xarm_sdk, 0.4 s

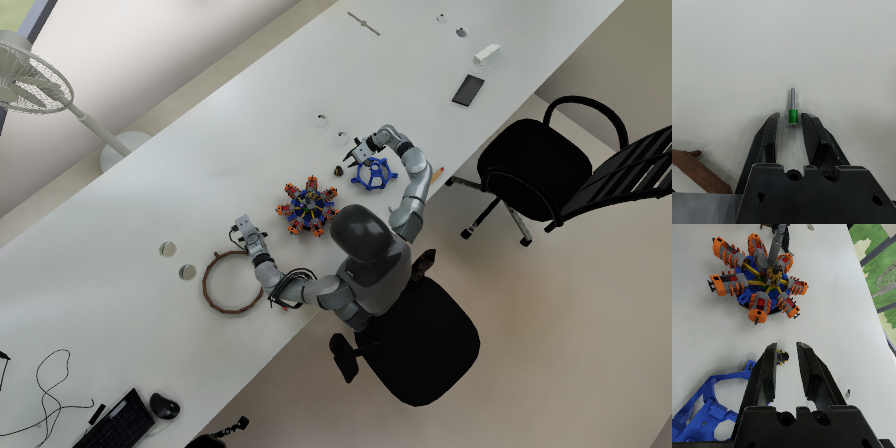R 323 -221 152, 30 71 -64, 92 -5 38, 20. L 413 192 11, 63 -12 -77, -19 -98 0, 24. Camera -76 196 1235, 23 -20 -95, -68 -74 -1
right.set_servo_cartesian([323.5, -220.8, 151.7, 149.5, -41.8, 108.4])
right.set_gripper_position(213)
left.set_servo_cartesian([413.4, 192.4, 10.8, -179.7, -39.8, -11.0])
left.set_gripper_position(248)

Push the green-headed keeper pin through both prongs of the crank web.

right.set_servo_cartesian([323.5, -220.7, 151.7, 149.4, -41.8, 108.6])
right.set_gripper_position(218)
left.set_servo_cartesian([413.4, 190.8, 11.7, -180.2, -40.3, -11.1])
left.set_gripper_position(61)
